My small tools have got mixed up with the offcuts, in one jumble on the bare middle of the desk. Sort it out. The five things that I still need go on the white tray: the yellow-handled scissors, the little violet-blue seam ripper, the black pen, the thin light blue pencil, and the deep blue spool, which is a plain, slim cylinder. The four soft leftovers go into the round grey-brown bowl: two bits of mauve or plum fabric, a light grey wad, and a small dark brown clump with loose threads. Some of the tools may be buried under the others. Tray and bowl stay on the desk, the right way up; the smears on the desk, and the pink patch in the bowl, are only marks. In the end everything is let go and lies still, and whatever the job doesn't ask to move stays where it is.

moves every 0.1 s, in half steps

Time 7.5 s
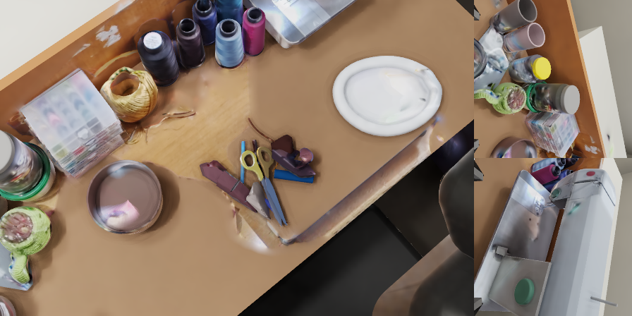C575 R589683389429558539548499588107e651668290 L402683236483558580598501521107e493663173

R497504492503490494460 L517504508497512506460
R494510483506480489460 L534508520493524510460
R491516477506476489460 L550516527492528511460
R493518476504476487462 L558516532490528513480
R493518476504476487474 L562518534492528511492
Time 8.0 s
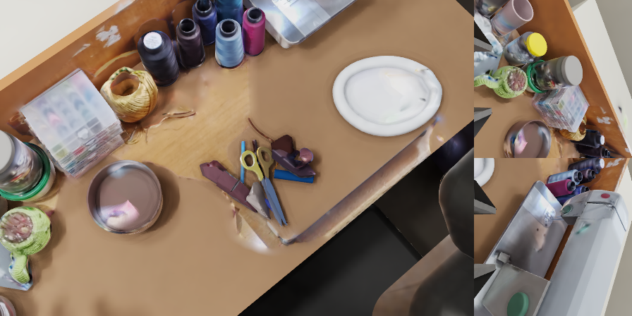C575 R588685386428562531532490594049e656665291 L412685242493561579599512499059e496662171

R493518476504476487486 L564518535492528511500
R494518475504476487500 L562518534492528511500
R493518476504476487500 L565516534492528511500
R493518476504476487500 L564518532492528511500
R493518476504476487500 L564518535493528513500
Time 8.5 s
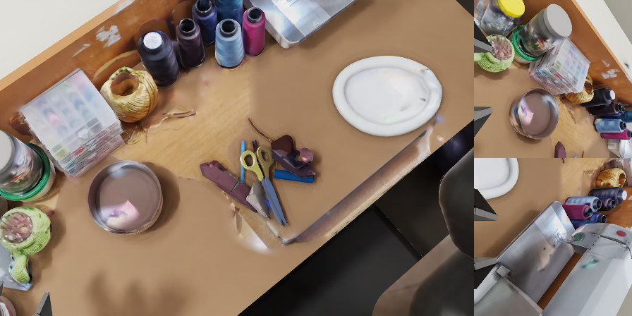C575 R586688381430569520510482598040e661659293 L427689251505567574594523474058e499661168

R494516475504476487500 L562518534492528511500
R494516475504476487500 L562516534492528511500
R496518476507476487500 L562516534493530513500
R494518477506476489500 L562516534493530513500
R494518475504476487500 L562516534490528513500
